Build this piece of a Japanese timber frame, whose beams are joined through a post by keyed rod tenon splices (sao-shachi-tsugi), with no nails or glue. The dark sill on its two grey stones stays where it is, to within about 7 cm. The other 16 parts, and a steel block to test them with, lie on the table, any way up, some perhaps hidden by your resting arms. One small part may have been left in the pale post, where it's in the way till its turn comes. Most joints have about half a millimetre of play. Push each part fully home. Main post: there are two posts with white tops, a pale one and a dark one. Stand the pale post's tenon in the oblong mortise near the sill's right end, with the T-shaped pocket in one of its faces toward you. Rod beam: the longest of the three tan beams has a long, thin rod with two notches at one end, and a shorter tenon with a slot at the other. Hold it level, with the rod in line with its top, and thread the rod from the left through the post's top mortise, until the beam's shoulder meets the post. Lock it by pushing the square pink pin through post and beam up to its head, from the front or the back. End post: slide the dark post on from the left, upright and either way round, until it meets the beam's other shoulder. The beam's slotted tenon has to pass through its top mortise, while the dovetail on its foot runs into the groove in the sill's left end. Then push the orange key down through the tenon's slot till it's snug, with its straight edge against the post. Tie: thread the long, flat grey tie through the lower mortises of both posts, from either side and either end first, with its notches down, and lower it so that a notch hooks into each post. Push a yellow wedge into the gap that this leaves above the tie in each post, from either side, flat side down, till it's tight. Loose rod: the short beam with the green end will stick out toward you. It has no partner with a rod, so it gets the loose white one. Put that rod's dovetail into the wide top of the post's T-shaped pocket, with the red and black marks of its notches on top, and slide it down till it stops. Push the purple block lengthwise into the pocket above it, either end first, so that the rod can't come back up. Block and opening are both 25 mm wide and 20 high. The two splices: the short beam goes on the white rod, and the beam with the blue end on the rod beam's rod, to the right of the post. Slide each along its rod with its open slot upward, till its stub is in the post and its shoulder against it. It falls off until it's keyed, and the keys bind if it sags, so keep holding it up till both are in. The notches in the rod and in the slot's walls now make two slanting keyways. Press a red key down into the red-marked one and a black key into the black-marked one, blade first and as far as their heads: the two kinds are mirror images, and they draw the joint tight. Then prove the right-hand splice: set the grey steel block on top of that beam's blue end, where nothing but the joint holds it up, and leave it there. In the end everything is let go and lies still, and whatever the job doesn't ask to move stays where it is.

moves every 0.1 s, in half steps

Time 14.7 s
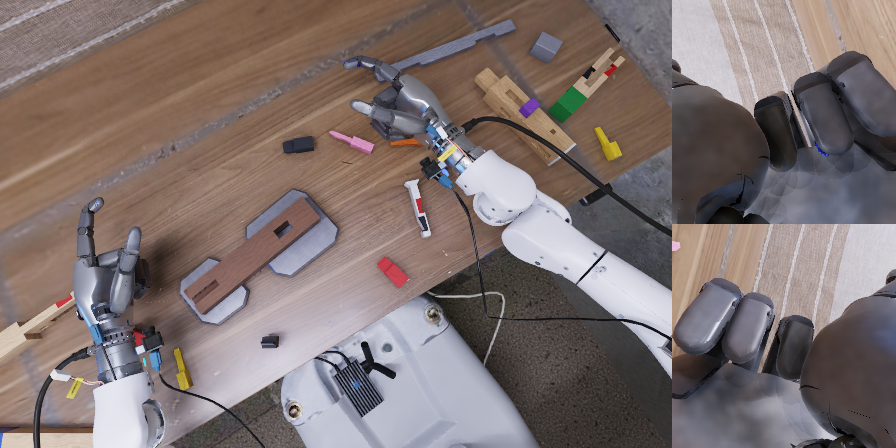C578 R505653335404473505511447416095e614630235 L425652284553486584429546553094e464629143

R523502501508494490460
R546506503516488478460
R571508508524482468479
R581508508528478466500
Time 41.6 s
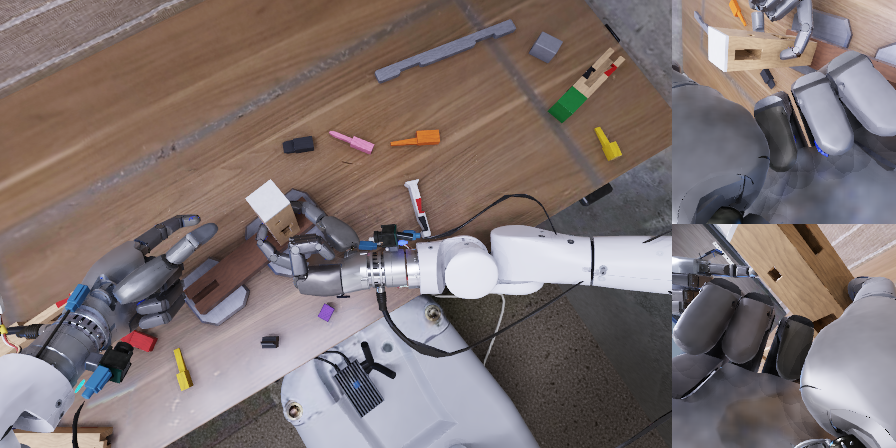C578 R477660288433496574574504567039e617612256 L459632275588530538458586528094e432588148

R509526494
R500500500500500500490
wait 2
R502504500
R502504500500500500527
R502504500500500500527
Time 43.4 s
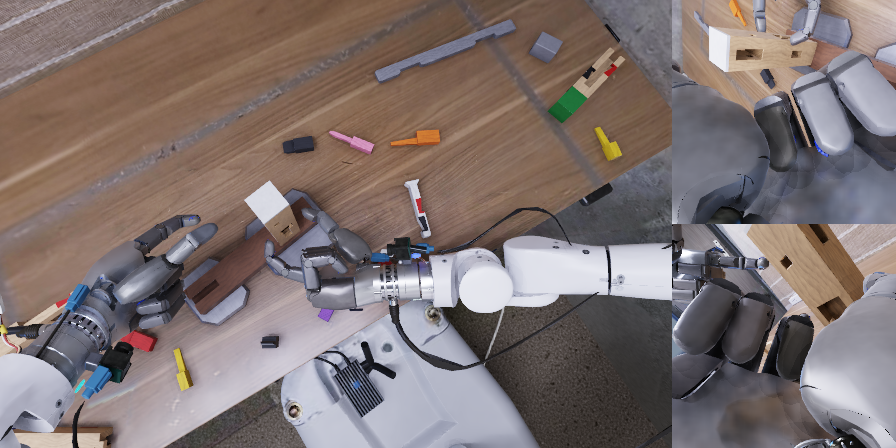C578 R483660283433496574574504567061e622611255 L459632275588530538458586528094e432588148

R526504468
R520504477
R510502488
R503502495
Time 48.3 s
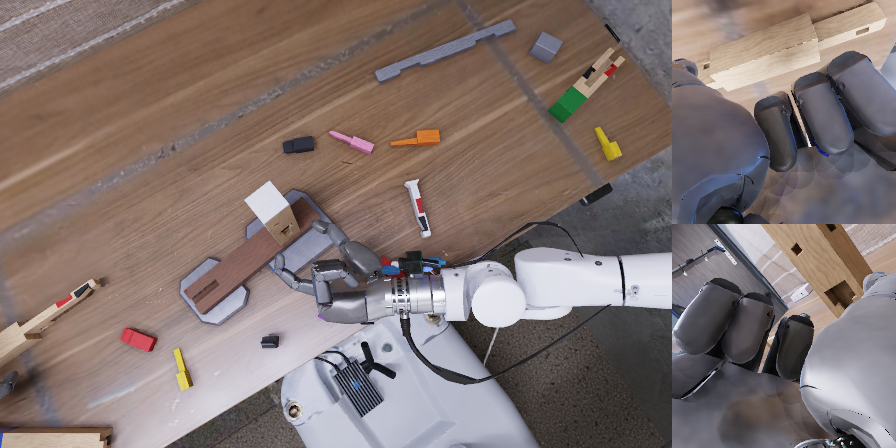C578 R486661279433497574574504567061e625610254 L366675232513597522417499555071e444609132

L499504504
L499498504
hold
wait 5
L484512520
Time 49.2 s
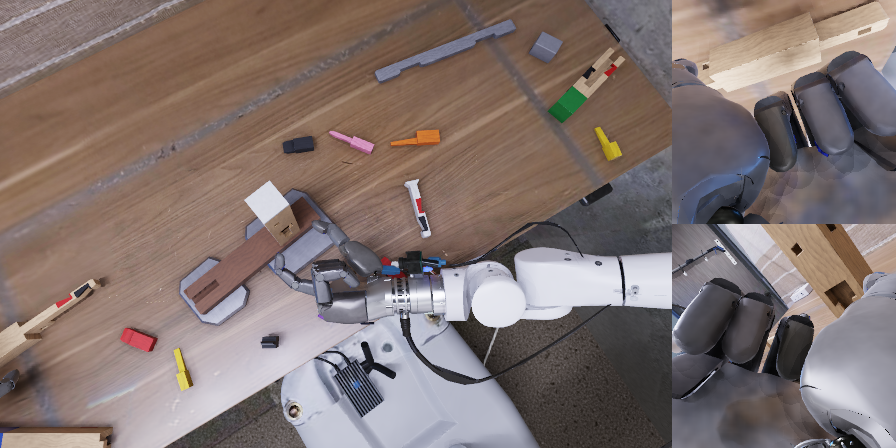C578 R486661279433497574574504567061e625610254 L365675233513597523417498555071e444609134

L465526540
L471518537
L489518527
L499534516
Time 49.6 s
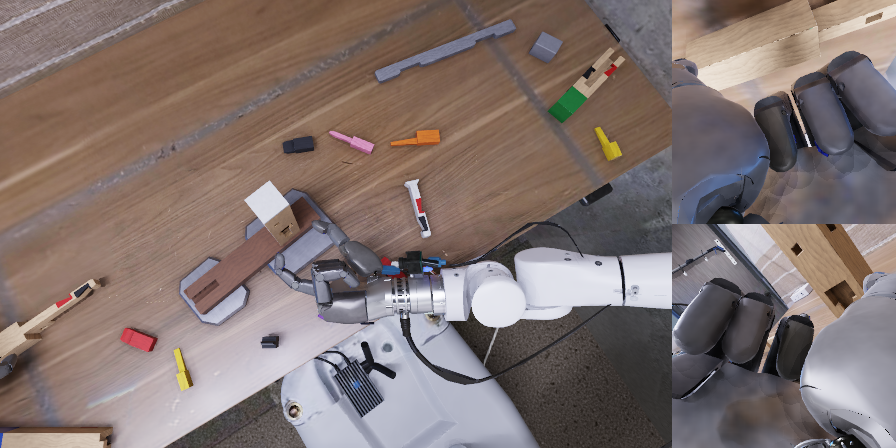C578 R486661279433497574574504567061e625610254 L361679238513596523417498555071e441607145

L509550512500500500488
L509546512500500500488
L504526509
L501512506
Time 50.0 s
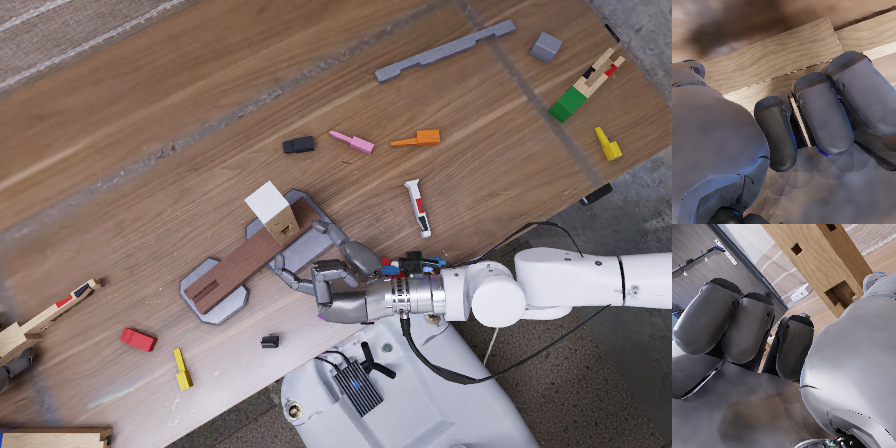C578 R486661279433497574574504567061e625610254 L363688240513597523417498555060e442607151

L499502504500500500460
L500500500500500500460
L500500500500500500466
L500500500500500500465
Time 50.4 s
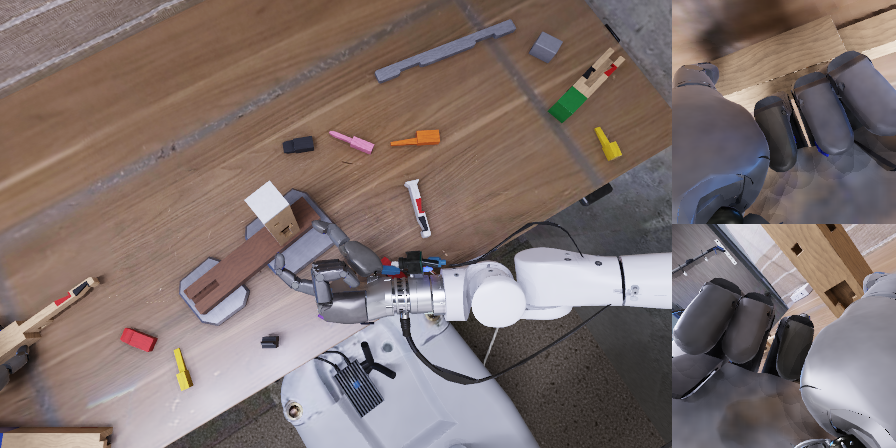C578 R486661279433497574574504567061e625610254 L363688240513597523417498556037e442607152

L500500498500498500465
L500476498
L500454498
L496438499
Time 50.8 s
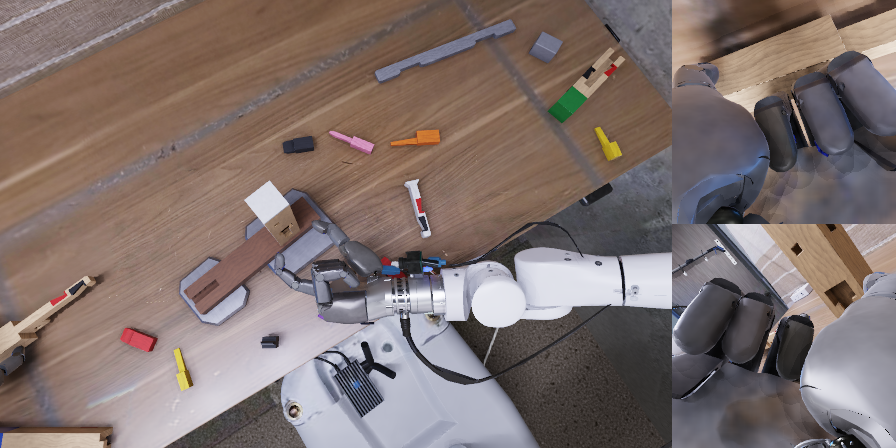C578 R486661279433497574574504567061e625610254 L363683240513597522417499555037e442608147

L496438499
L498462498
L496484499
hold
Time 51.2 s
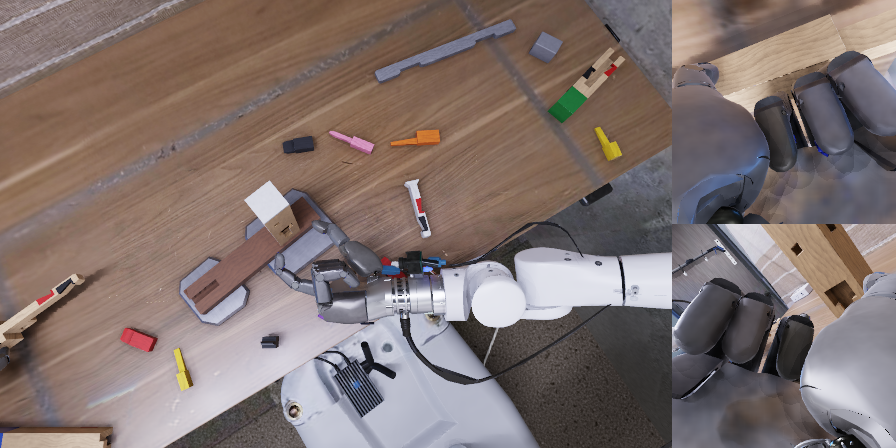C578 R486661279433497574574504567061e625610254 L363677240513597523417498555037e443608142

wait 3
L536482507
L574466513
L604460517
L607466512
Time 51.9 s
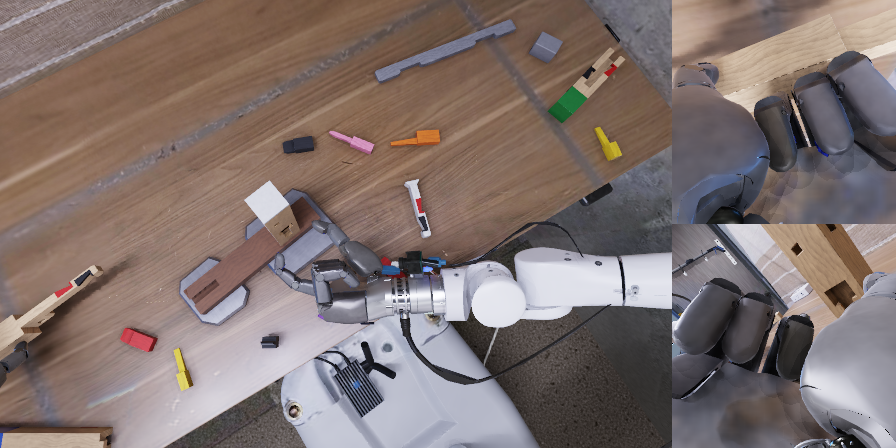C578 R486661279433497574574504567061e625610254 L376671243512597523416498554037e447613132

L605464513
L605462515
L606460517500500500490
L606460517
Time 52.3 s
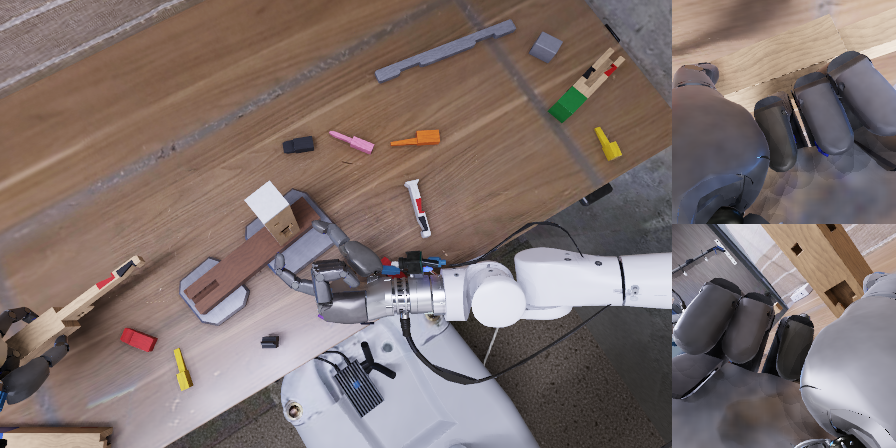C578 R486661279433497574574504567061e625610254 L396663245512597522416498554037e452616124

L606458519
L606458519
L608460520502500498490
L608462520
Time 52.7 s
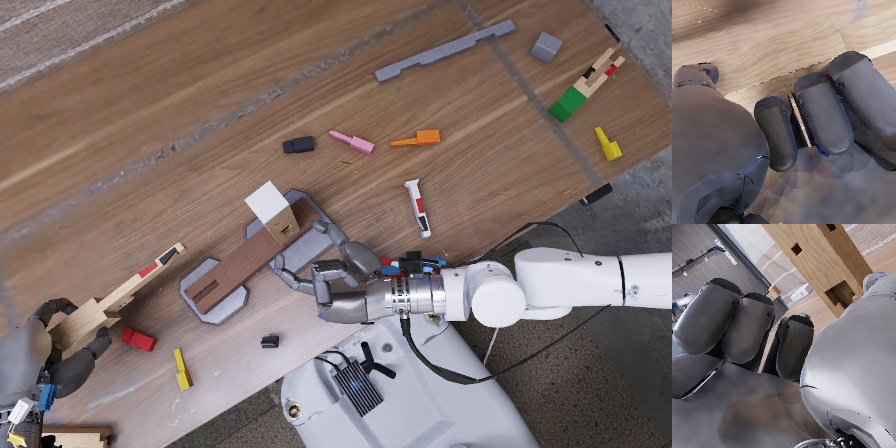C578 R486661279433497574574504567061e625610254 L415655248512597522415499553037e456619122

L609460522
L609458522
L591466526
L571476526
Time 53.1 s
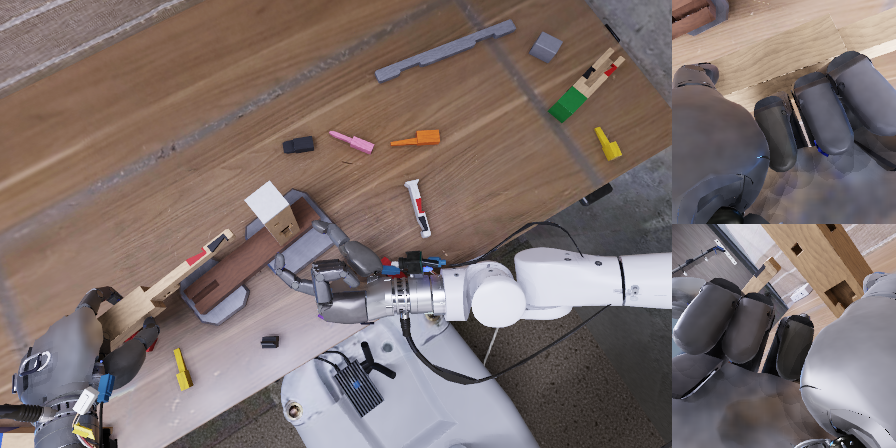C578 R486661279433497574574504567062e625610254 L432648252513597522415499553037e457622125

L547486521
L536488517
L518492508
L507494505
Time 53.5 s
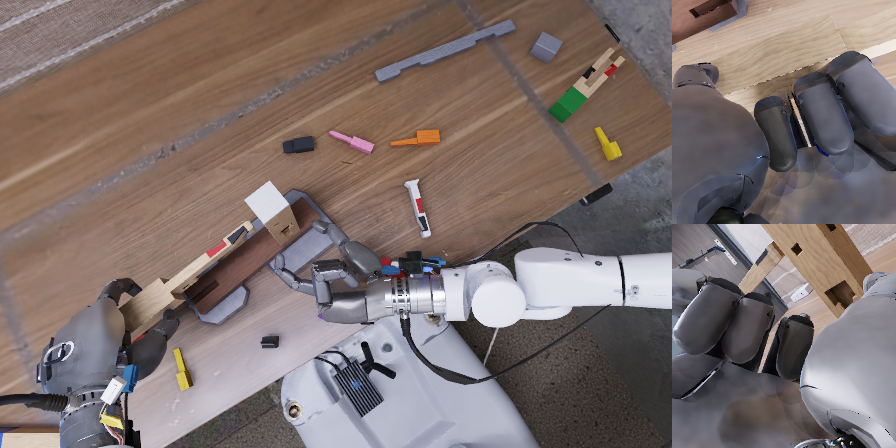C578 R486661279433497574574504567062e625610254 L438647254513597522416499553037e457623128

hold
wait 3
L501500506500500498490
L502502510
L504502511
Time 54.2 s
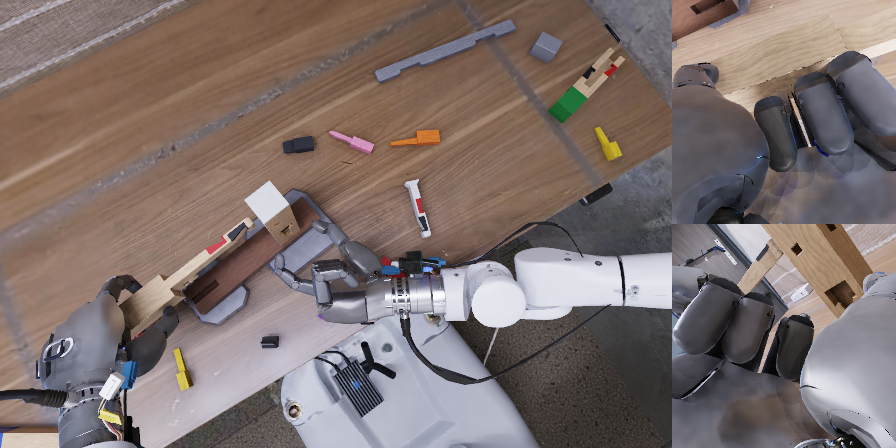C578 R486661279433497574574504567062e625610254 L438647255514596522416500553037e457623130

L510502510
L510500508
L508502507
L505500505
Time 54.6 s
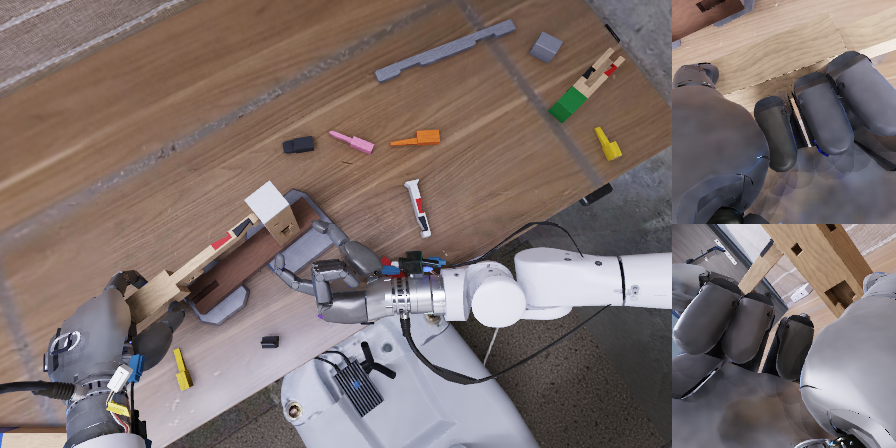C578 R486661279433497574574504567062e625610254 L440647257514596522416500554037e457623131

L505500503
L505502505
L505502505
L505502505
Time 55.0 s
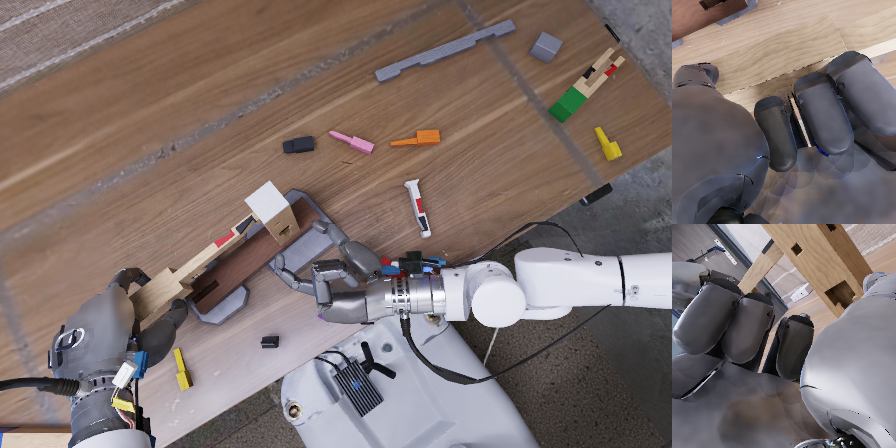C578 R486661279433497574574504567062e625610254 L441647257514596523416500554037e457623132

L505500503
L508500507
L510502510
L510502510
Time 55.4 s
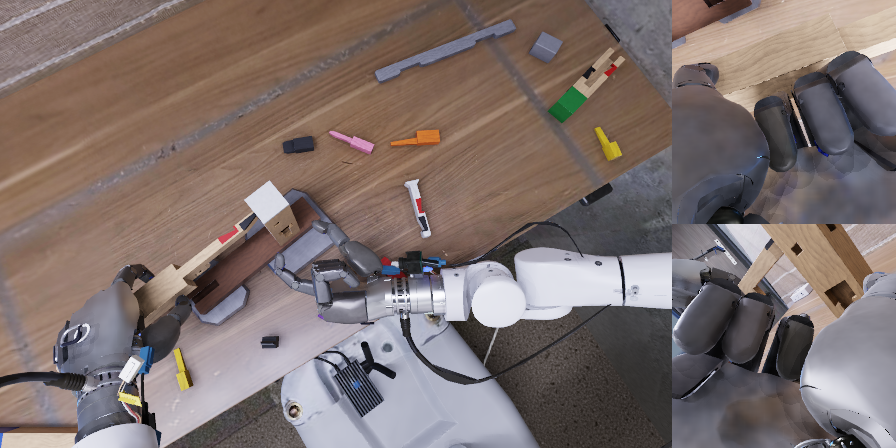C578 R486661279433497574574504567062e625610254 L442647259514596523416500554037e458624134

L512502510
L512500510
L512500510
L510500510
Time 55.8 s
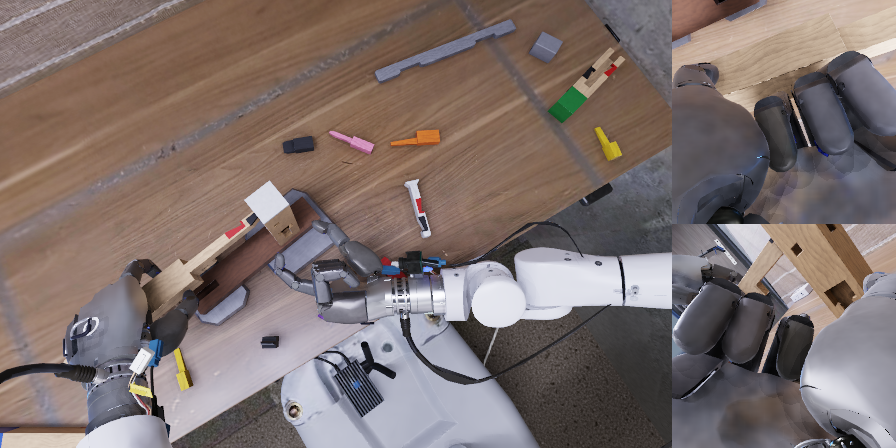C578 R486661279433497574574504567062e625610254 L444646260514596522416500554037e458624136

L510502510
L510502508
L512502508
L512500510
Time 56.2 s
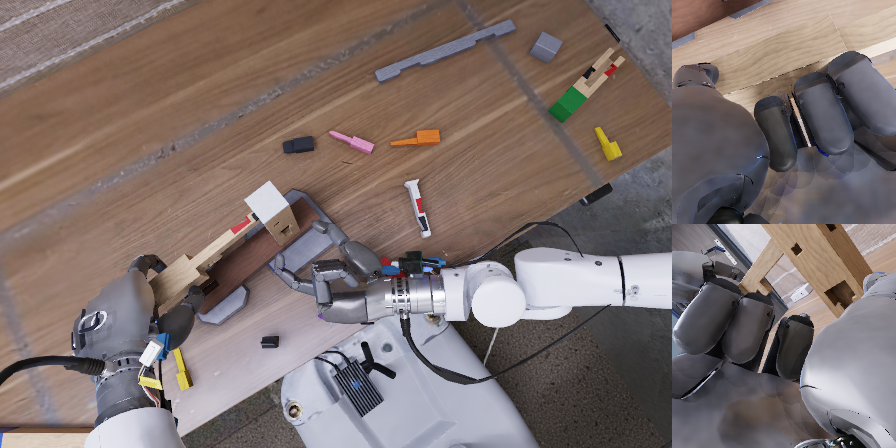C578 R486661279433497574574504567062e625610254 L446647262514596522415500553037e459625138

L512500510
L510500510
L510502510e493496516
L510502510e493494514
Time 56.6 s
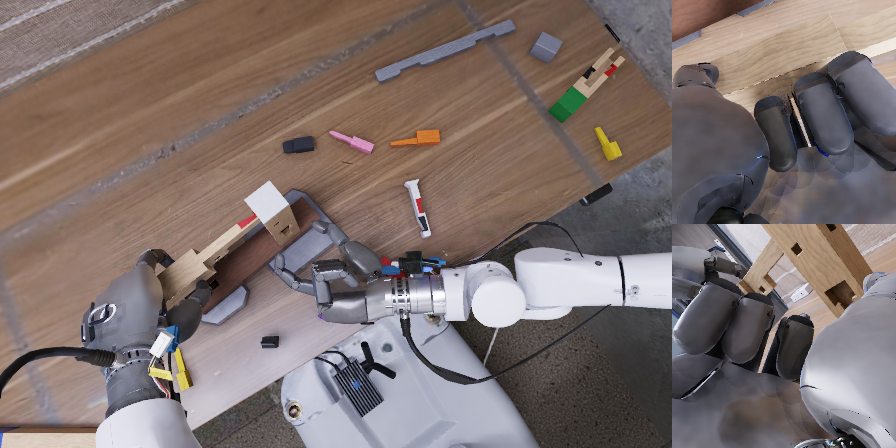C578 R486661279433497574574504567062e625610254 L449647264514596522415500553037e459625140

L510500510
L510498510
L510500510
L510500510
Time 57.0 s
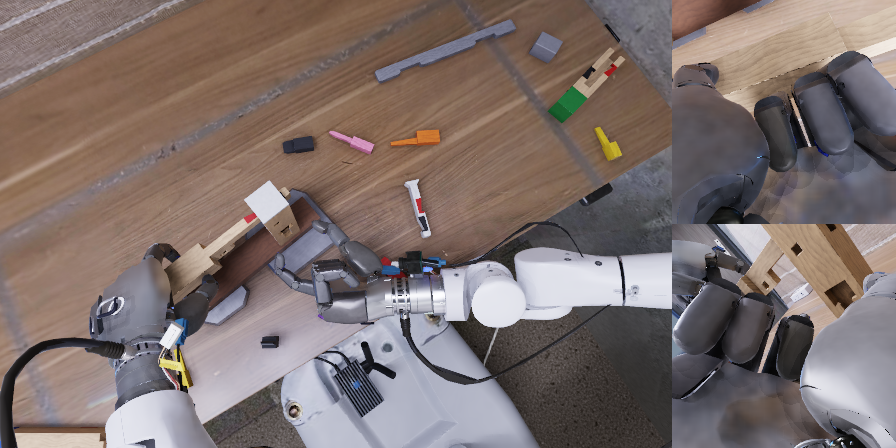C578 R486661279433497574574504567062e625610254 L450646265514596522416500554037e458625143

L512500510
L512500508
L512500510
L510500510e492494518
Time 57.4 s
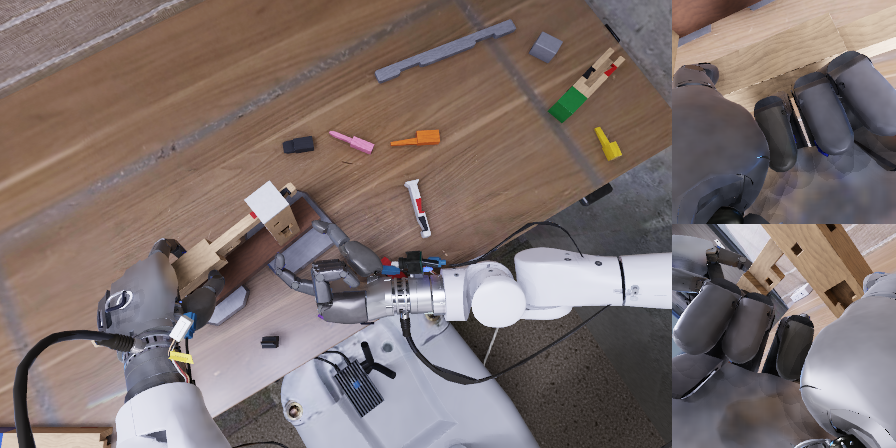C578 R486661279433497574574504567062e625610254 L453646267514596522415500553037e459625145

L510500510e491492516
L508498511
L508498511
L510500510
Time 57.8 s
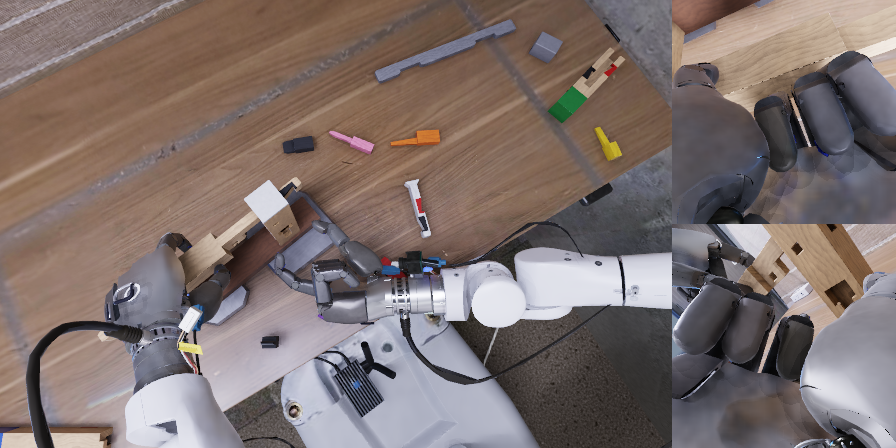C578 R486661279433497574574504567062e625610254 L455646269514596522416500553037e458624147

L512500510
L512500510
L510500510
L510500510e493494516
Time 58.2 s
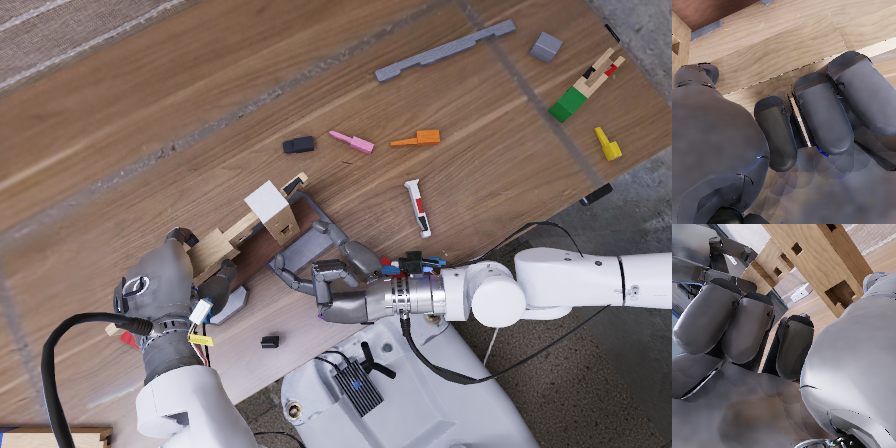C578 R486661279433497574574504567062e625610254 L457646270514596522415500553037e459625150

L510498510e493494518
L508498507
L503500504
hold
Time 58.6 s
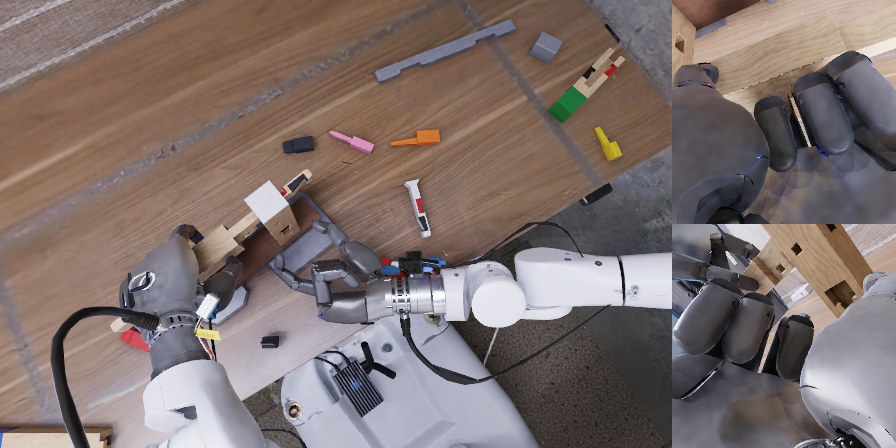C578 R486661279433497574574504567062e625610254 L458646271514596522416500554037e458624151

hold
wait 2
L505498505
L510496508498500502490
L509496506
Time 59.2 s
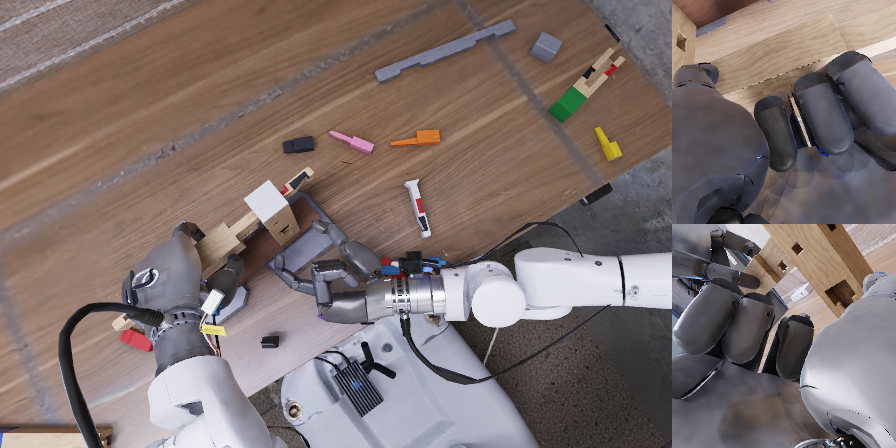C578 R486661279433497574574504567062e625610254 L459646272513597522415499553037e458624153

L508498507
L505500505
L505500505
L507500503
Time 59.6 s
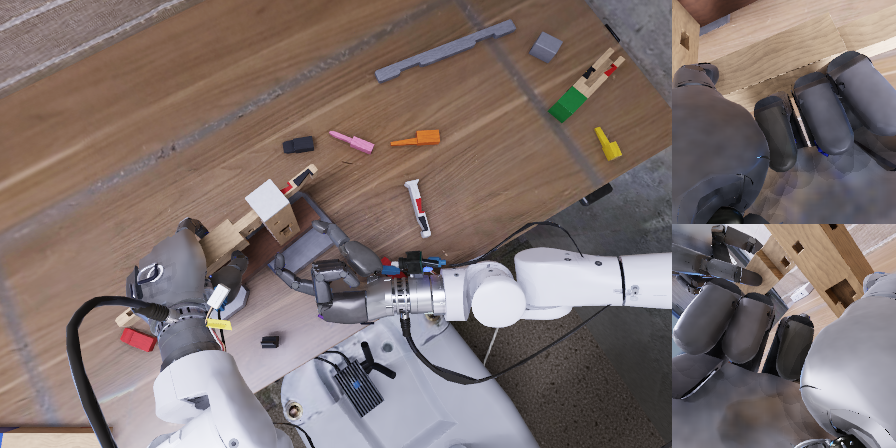C578 R486661279433497574574504567062e625610254 L460646273513597522416499554037e459624154

L505500503
L507500505
L505500505
L507500505
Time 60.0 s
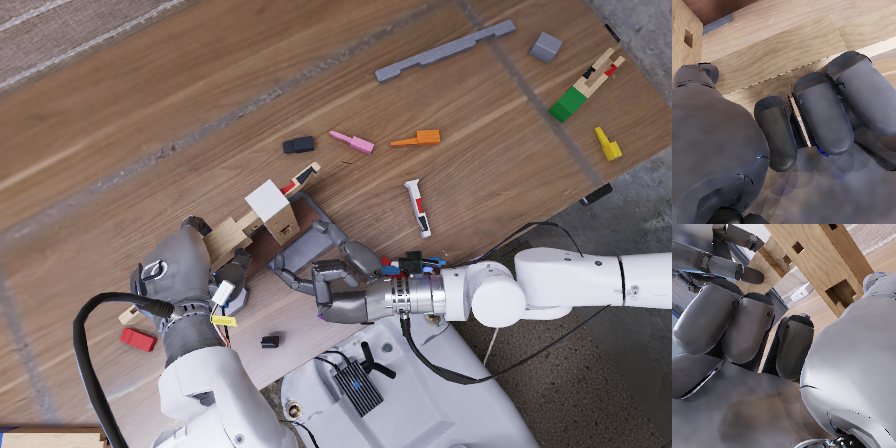C578 R486661279433497574574504567062e625610254 L461646274513597522416499553037e459624155

L508500507
L512500510
L500500500
L500500500
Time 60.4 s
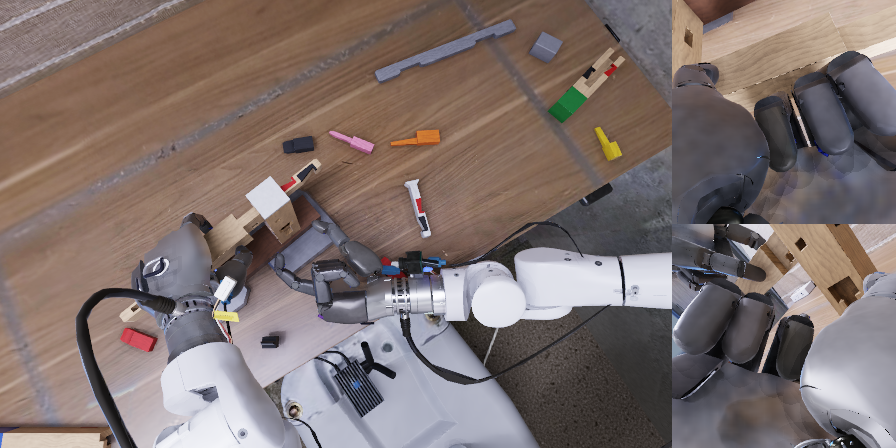C578 R486661279433497574574504567062e625610254 L461645275513597522415499553037e459624156

hold
hold
hold
L507500503
L511500504
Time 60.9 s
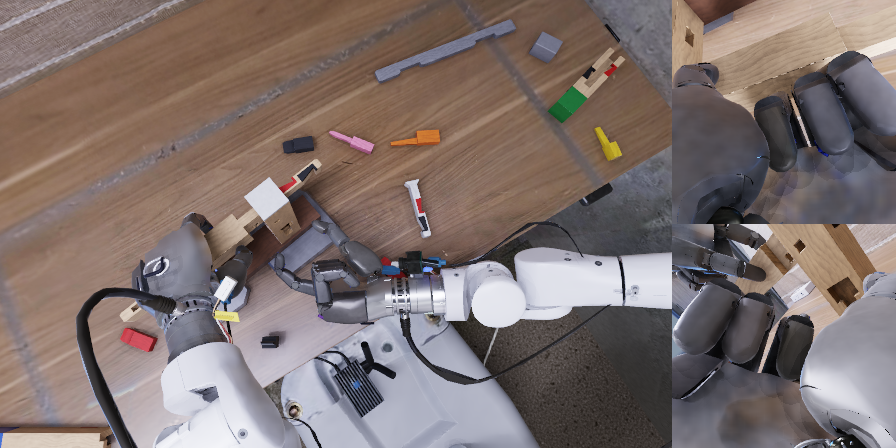C578 R486661279433497574574504567062e625610254 L462645275513597522415499553037e459624157

L511500504
L511502506
L516502509
L500500500
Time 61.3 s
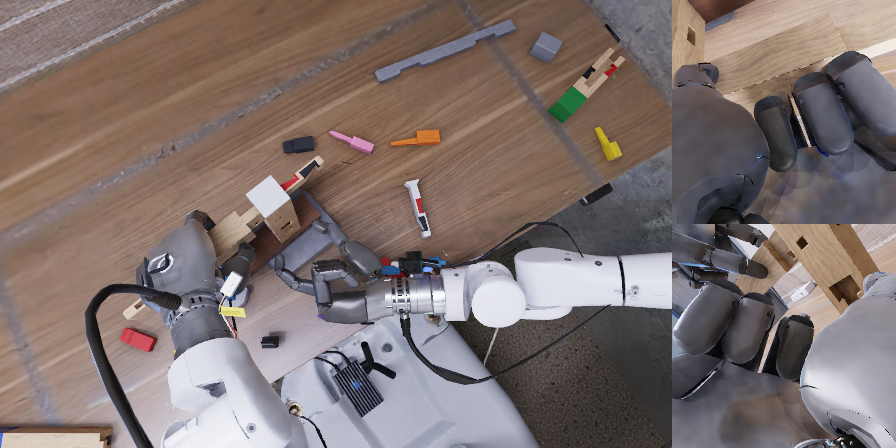C578 R486661279433497574574504567062e625610254 L463645276513597522415499553037e460624158

L500500500500500500490
L494498499
hold
hold
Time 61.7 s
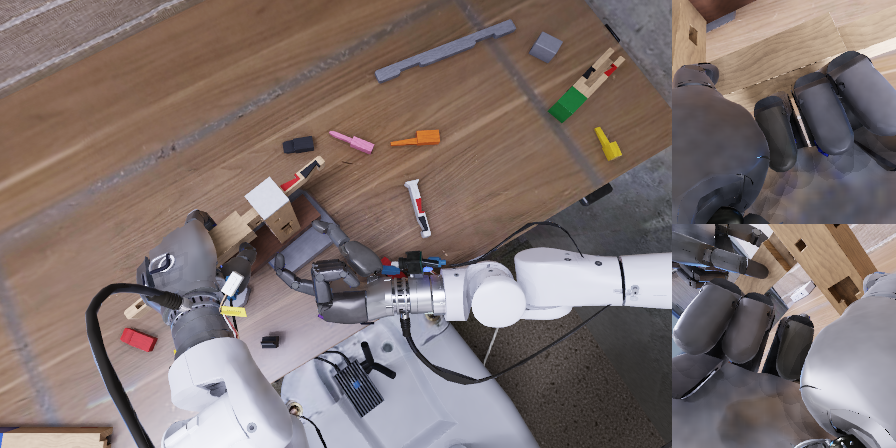C578 R486661279433497574574504567062e625610254 L462645276512597522415499553037e460624158

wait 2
L504500501500502498490
L511502504499502496490
L509500504
L509500506
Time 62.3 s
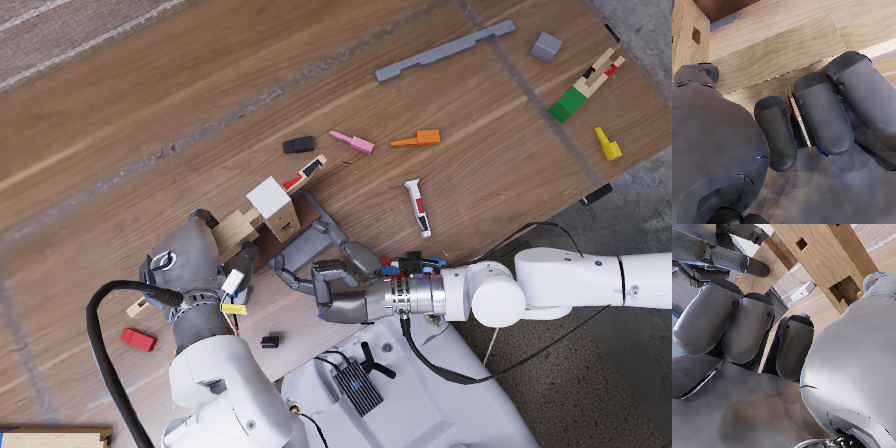C578 R486661279433497574574504567062e625610254 L463645276514597522415500553037e460624159

L514500507
L517500511
L519502510
L514500507
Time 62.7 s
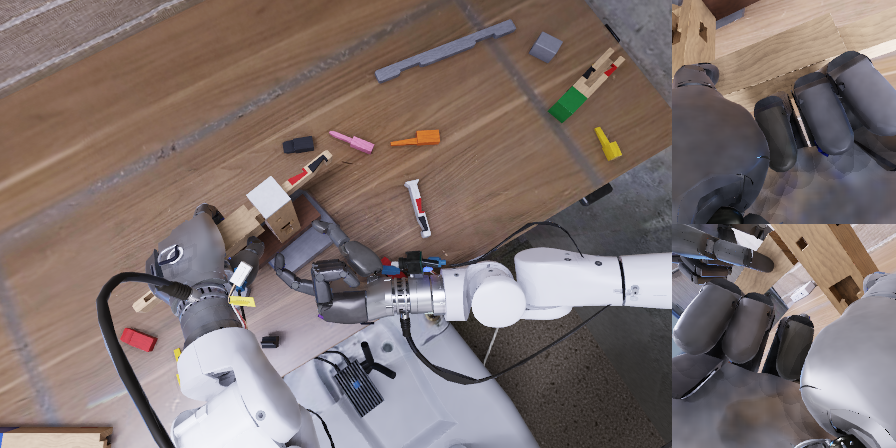C578 R486661279433497574574504567062e625610254 L465645278514597522415500553037e461624161

L511500506
L509500504
L509502506
L509500504
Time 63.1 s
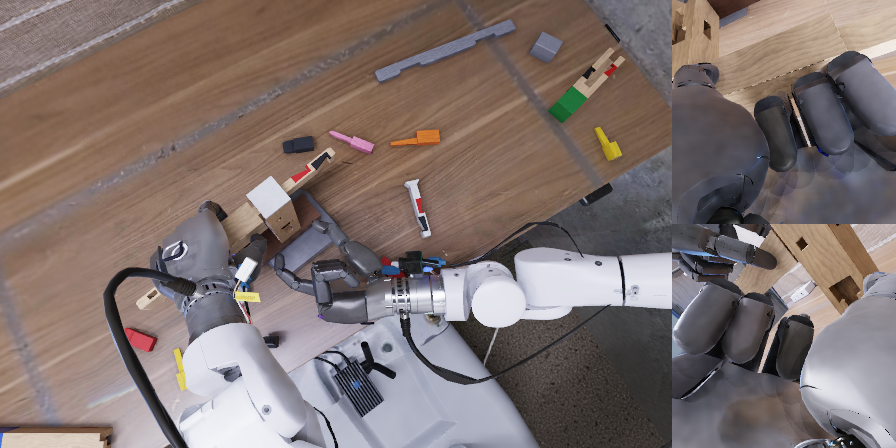C578 R486661279433497574574504567062e625610254 L466645279514597521415500553037e462625162

L507500503
L507500503e512508499
L509500504e515508501
L509502504
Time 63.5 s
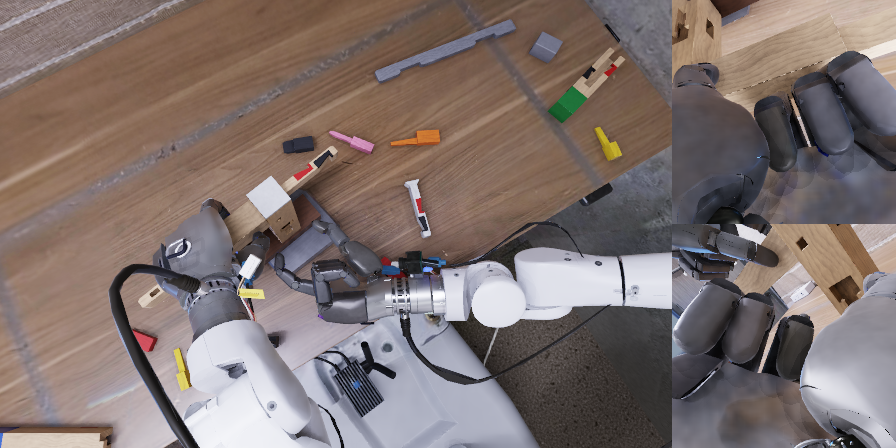C578 R486661279433497574574504567062e625610254 L467645279513597521415500553037e463625162

L511502504
L500500500
L500500500500500500490
hold
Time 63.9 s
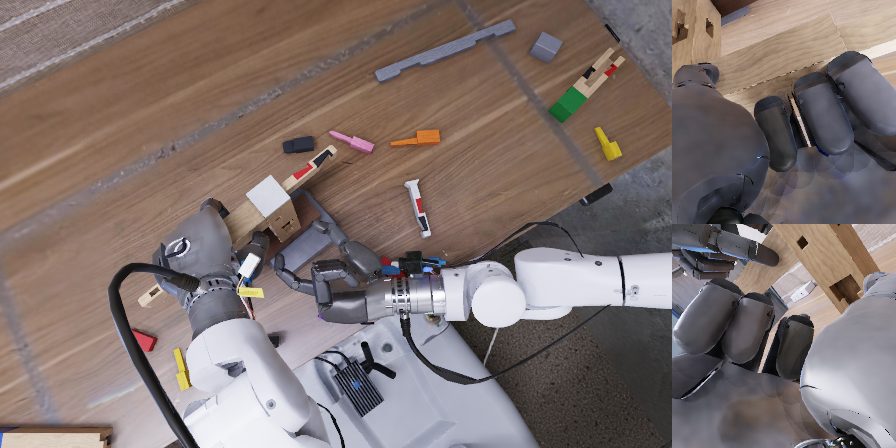C578 R486661279433497574574504567062e625610254 L467645280513597522415500553037e464625163

hold
hold
hold
L502500500500500500524
L502500500500500500524
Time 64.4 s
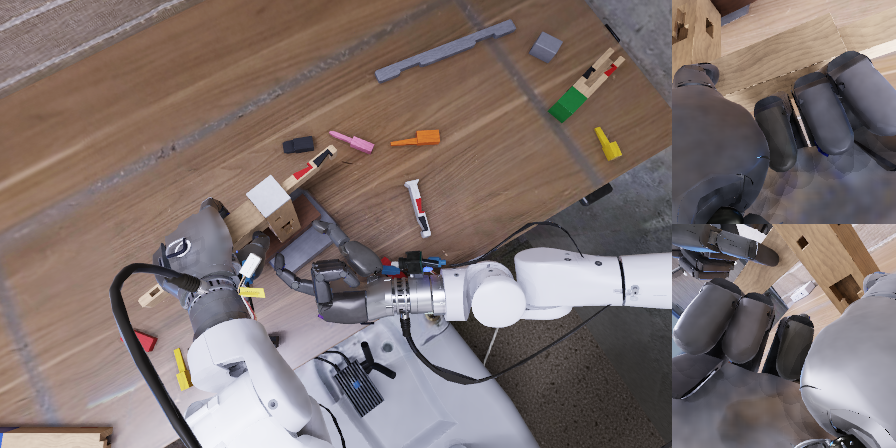C578 R486661279433497574574504567062e625610254 L467645280513597522415500553037e464625163

L502500500500500500521
hold
hold
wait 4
L497478495
